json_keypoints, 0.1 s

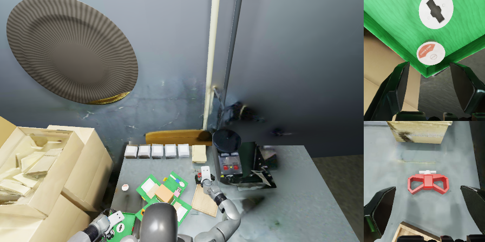R 391 -212 46, 72 0 -70, 0 -100 1, 81. L 105 307 54, -9 9 -99, -75 -66 1, 49. Camera -50 -46 1071, 66 -4 -75, -4 -100 1
{"right": {"points": [305.4, -211.3, 129.4, 391.3, -161.2, 45.4, 391.5, -262.2, 46.1]}, "left": {"points": [115.1, 297.0, 173.2, 78.7, 284.5, 54.5, 130.4, 330.2, 53.8]}}

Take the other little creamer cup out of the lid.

{"right": {"points": [305.5, -211.3, 129.6, 391.4, -160.9, 45.6, 391.6, -262.4, 46.2]}, "left": {"points": [115.0, 296.9, 173.0, 77.9, 284.1, 54.3, 130.5, 330.4, 53.6]}}
